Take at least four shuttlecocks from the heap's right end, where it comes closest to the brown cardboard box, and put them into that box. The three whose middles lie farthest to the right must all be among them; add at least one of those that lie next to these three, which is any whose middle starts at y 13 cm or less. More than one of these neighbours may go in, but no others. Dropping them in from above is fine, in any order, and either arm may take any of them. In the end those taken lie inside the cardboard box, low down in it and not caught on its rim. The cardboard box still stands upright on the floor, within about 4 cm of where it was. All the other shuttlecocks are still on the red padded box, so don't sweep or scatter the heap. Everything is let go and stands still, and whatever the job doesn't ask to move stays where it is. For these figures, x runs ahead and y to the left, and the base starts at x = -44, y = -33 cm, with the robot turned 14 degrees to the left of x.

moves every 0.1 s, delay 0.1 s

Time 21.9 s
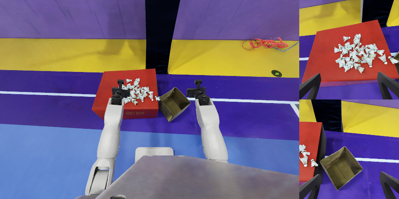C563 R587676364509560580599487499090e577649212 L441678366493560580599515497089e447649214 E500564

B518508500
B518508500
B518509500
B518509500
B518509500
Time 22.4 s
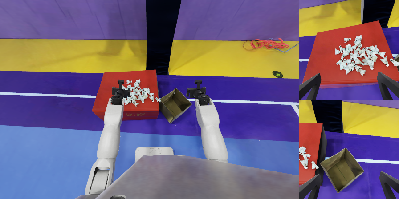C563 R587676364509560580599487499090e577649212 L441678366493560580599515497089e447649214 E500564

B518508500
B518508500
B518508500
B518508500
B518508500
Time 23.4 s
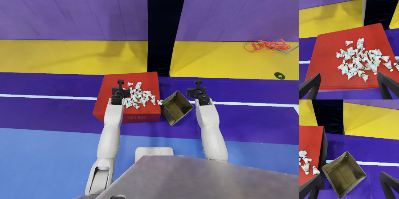C563 R587676364509560580599487499090e577649212 L441678366493560580599515497089e447649214 E500564

B518508500
B518509500
B518509500
B518509500
B518508500
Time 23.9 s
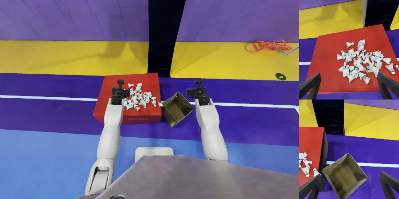C563 R587676364509560580599487499090e577649212 L441678367493560580599515497089e447649214 E500564

B518508500
B518508500
B518508500
B518508500
B518508500
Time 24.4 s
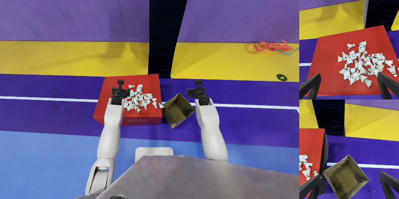C563 R587676364509560580599487499090e577649212 L441678366493560580599515497089e447649214 E500564

B518508500
B518508500
B518508500
B518508500
B518508500
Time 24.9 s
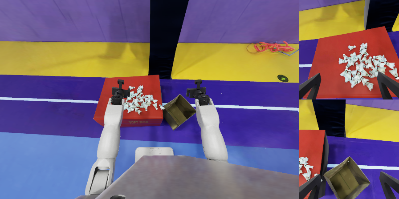C563 R587676364509560580599487499090e577649212 L441678366493560580599515497089e447649214 E500564

B518508500
B518509500
B518509500
B518509500
B518508500
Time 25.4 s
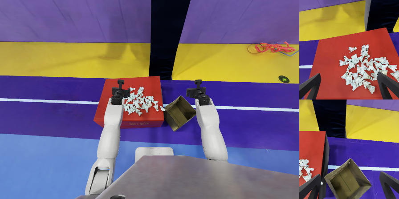C563 R587676364509560580599487499090e577649212 L441678366493560580599515497089e447649214 E500564

B518508500
B518508500
B518508500
B518508500
B518508500
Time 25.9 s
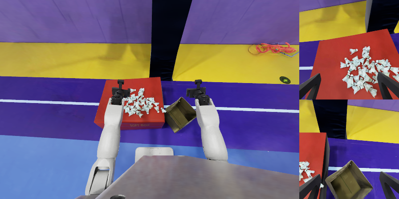C563 R587676364509560580599487499090e577649212 L441678366493560580599515497089e447649214 E500564

B518508500
B518508500
B518508500
B518508500
B518508500
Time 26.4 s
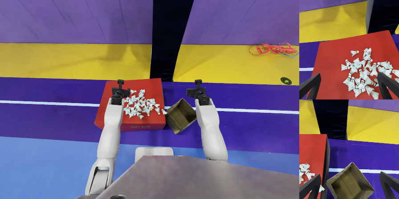C563 R587676364509560580599487499090e577649212 L441678366493560580599515497089e447649214 E500564

B518509500
B518509500
B518509500
B518508500
B518508500
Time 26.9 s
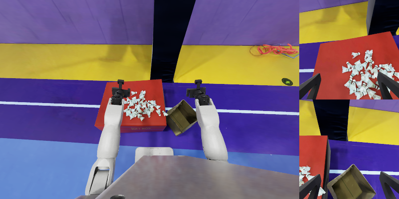C563 R587676364509560580599487499090e577649212 L441678366493560580599515497089e447649214 E500564

B518508500
B518508500
B519508500
B519508500
B518508500
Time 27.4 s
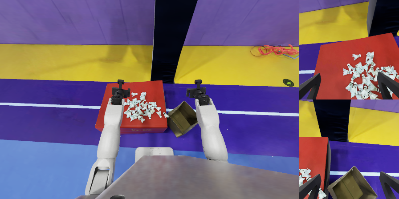C563 R587676364509560580599487499090e577649212 L441678366493560580599515497089e447649214 E500564

B518508500
B518508500
B518508500
B518509500
B518509500
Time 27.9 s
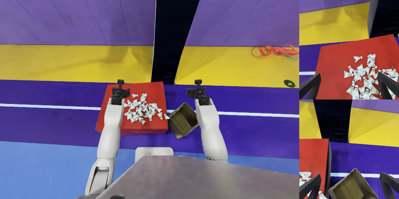C563 R587676364509560580599487499090e577649212 L441678366493560580599515497089e447649214 E500564

B518509500
B518508500
B518508500
B518508500
B518508500
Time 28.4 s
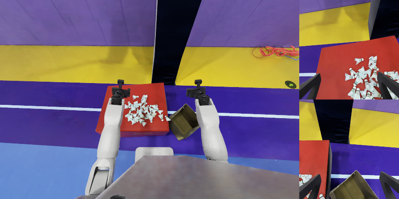C563 R587676364509560580599487499090e577649212 L441678366493560580599515497089e447649214 E500564

B518508500
B518508500
B518508500
B518508500
B518508500
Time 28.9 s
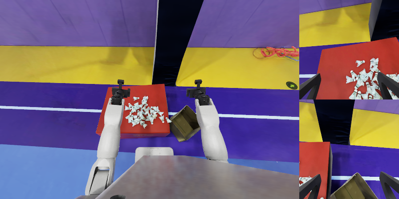C563 R587676364509560580599487499090e577649212 L441678366493560580599515497089e447649214 E500564

B518508500
B518508500
B518508500
B518509500
B518509500
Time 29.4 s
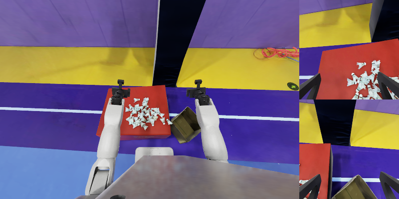C563 R587676364509560580599487499090e577649212 L441678366493560580599515497089e447649214 E500564

B518509500
B518508500
B518508500
B518508500
B518508500
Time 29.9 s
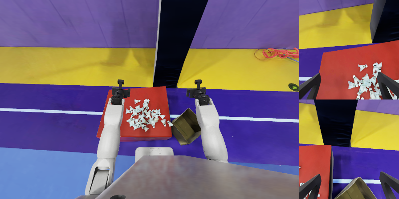C563 R587676364509560580599487499090e577649212 L441678366493560580599515497089e447649214 E500564

B518508500
B518508500
B514506500
B509504500
B505503500
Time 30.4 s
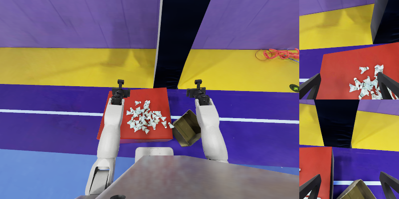C563 R587676364509560580599487499090e577649212 L441678366493560580599515497089e447649214 E500564

hold
hold
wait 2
R500507500e500507500 L500508500e500507500
R500514500e500514500 L500514500e500514500
R500520500e500520500 L500520500e500520500
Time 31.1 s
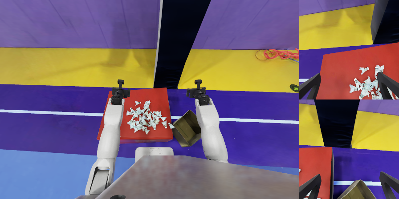C563 R587676364509560580599487499090e577649212 L441678366493560580599515497089e447649214 E500564

R501522500e500522500 L500522500e500522500
R500522500e500523500 L500523500e500523500
R500523500e500523500 L500523500e500523500
R500523500e500523500 L500523500e500523500
R500523500e500523500 L500522500e500523500
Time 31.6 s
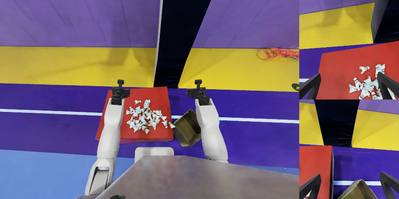C563 R587676364509560580599487499090e577649212 L441678366493560580599515497089e447649214 E500564

R500523500e500522500 L501522500e500522500
R500523500e500522500 L500523500e500522500
R500522500e500522500 L500523500e500523500
R500523500e500523500 L500523500e500523500
R500523500e500523500 L500523500e500523500
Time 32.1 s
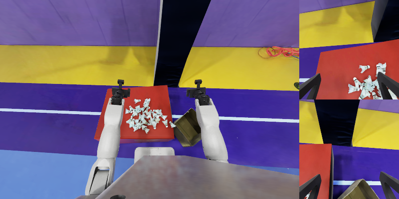C563 R587676364509560580599487499090e577649212 L441678366493560580599515497089e447649214 E500564

R500523500e500523500 L500523500e500523500
R499522500e500523500 L500522500e500523500
R500523500e500523500 L500522500e500523500
R500523500e500522500 L500523500e500522500
R500523500e500522500 L500523500e500522500
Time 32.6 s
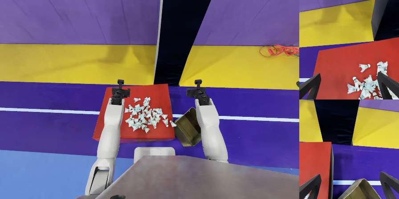C563 R587676364509560580599487499090e577649212 L441678366493560580599515497089e447649214 E500564

R500522500e500522500 L500523500e500523500
R500523500e500523500 L500523500e500523500
R500523500e500523500 L500523500e500523500
R500523500e500523500 L500522500e500523500
R500523500e500523500 L500522500e500523500
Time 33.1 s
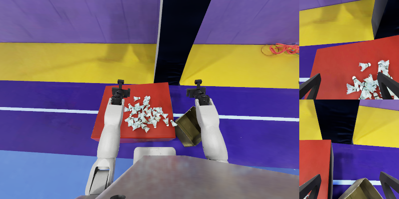C563 R587676364509560580599487499090e577649212 L441678366493560580599515497089e447649214 E500564

R500523500e500523500 L500523500e500523500
R500522500e500522500 L500523500e500522500
R500522500e500522500 L500523500e500522500
R500522500e500522500 L499522500e500523500
R500523500e500523500 L499522500e500523500
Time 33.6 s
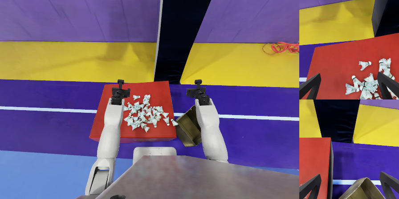C563 R587676364509560580599487499090e577649212 L441678366493560580599515497089e447649214 E500564

R500523500e500523500 L500523500e500523500
R500523500e500523500 L500523500e500523500
R500522500e500523500 L500523500e500523500
R500523500e500522500 L500523500e500522500
R500523500e500522500 L500523500e500522500
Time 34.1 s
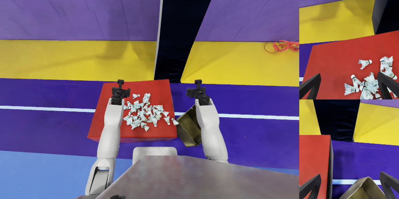C563 R587676364509560580599487499090e577649212 L441678366493560580599515497089e447649214 E500564

R500522500e500522500 L500522500e500522500
R500523500e500523500 L500522500e500523500
R500523500e500523500 L500523500e500523500
R500523500e500523500 L500523500e500523500
R500523500e500523500 L500522500e500523500
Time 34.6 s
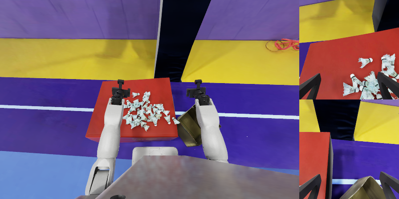C563 R587676364509560580599487499090e577649212 L441678366493560580599515497089e447649214 E500564

R500523500e500523500 L500522500e500523500
R500523500e500523500 L500523500e500523500
R500523500e500522500 L499523500e500522500
R500522500e500522500 L499523500e500522500
R500522500e500522500 L500522500e500523500
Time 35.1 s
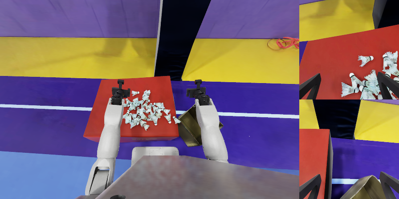C563 R587676364509560580599487499090e577649212 L441678366493560580599515497089e447649214 E500564

R500523500e500523500 L500522500e500523500
R500523500e500523500 L500523500e500523500
R500523500e500523500 L500523500e500523500
R500523500e500523500 L500523500e500523500
R500522500e500522500 L500523500e500523500
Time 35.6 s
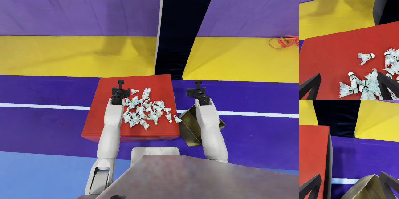C563 R587676364509560580599487499090e577649212 L441678366493560580599515497089e447649214 E500564

R500522500e500522500 L500522500e500522500
R500523500e500522500 L500522500e500522500
R500523500e500523500 L500522500e500523500
R500523500e500523500 L500523500e500523500
R500517500e500517500 L500517500e500517500
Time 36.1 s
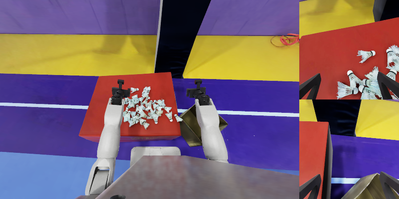C563 R587676364509560580599487499090e577648212 L441678366493560580599515497089e447648214 E500564

R500511500e500511500 L500511500e500511500
R500506500e500506500 L500505500e500506500
R500504500e500506500 L500504500e500506500
R500504500e500506500 L500505500e500506500
R500505500e500506500 L500505500e500506500
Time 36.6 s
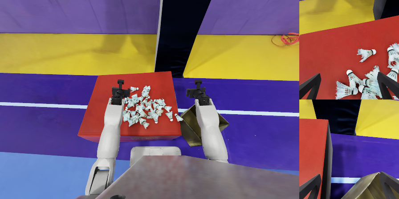C563 R587677364509560579599487499090e577649212 L441678367493560580599515497089e447649214 E500564

R500505500e500505500 L500504500e500505500
R500504500e500505500 L500504500e500505500
R500504500e501506500 L500504500e500506500
R500504500e501507500 L500505500e499507500
R500505500e500507500 L500505500e499507500
R500505500e500506500 L500505500e500506501
